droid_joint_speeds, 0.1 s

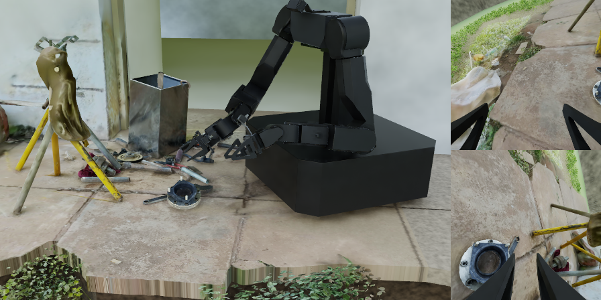R joints -29 5 59 -68 19 -11 52, 526 -2 217, 84 -1 -54, 46 -50 73, 27. L joints -4 -12 -4 104 -6 -3 -32, 442 236 291, 92 1 -38, -12 -95 -30, 99. Camera 993 1683 878, -32 -88 -34, -94 34 0

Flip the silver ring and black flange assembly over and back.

[0.03, 0.09, -0.29, -0.09, -0.61, 0.24, -0.24, 0.30, 0.00, 0.00, 0.00, 0.00, 0.00, 0.00, 0.00, 0.01]
